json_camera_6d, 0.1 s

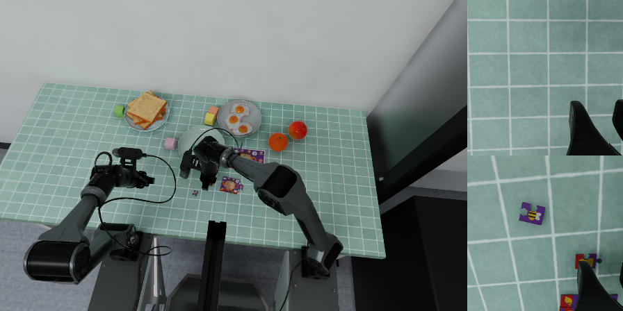R -83 81 1030, -1 46 89, 18 -87 46, 29. L -320 81 965, 2 14 99, 99 10 -3, 28. Camera 979, 2 -46 -89
{"right": {"position": [-0.083, 0.081, 1.030], "rotation": [-0.983, -0.168, 0.075, 0.183, -0.870, 0.457], "gripper": 0.029}, "left": {"position": [-0.320, 0.081, 0.965], "rotation": [0.103, -0.985, 0.139, 0.995, 0.100, -0.031], "gripper": 0.028}}

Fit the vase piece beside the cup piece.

{"right": {"position": [-0.083, 0.081, 1.031], "rotation": [-0.982, -0.175, 0.066, 0.185, -0.869, 0.459], "gripper": 0.030}, "left": {"position": [-0.320, 0.081, 0.965], "rotation": [0.104, -0.985, 0.138, 0.994, 0.101, -0.031], "gripper": 0.028}}
